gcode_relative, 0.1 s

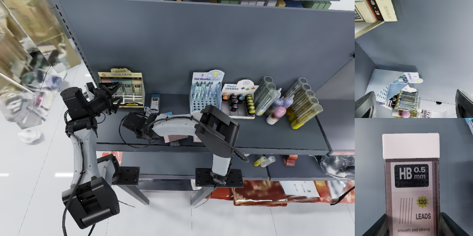R 195 92 58, 44 13 -89, 2 -99 -14, 47. L 280 203 245, 81 -54 -22, 18 -11 98, 75. Camera -181 -26 844, 50 -1 -87, 2 -100 3

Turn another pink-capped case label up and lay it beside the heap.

T1 G91 G1 X0.2 Y-0.4 Z-0.1 A0.0 B0.0 C0.0 S40.4
T2 G91 G1 X0.0 Y0.0 Z0.0 A0.0 B0.0 C0.0 S75.1
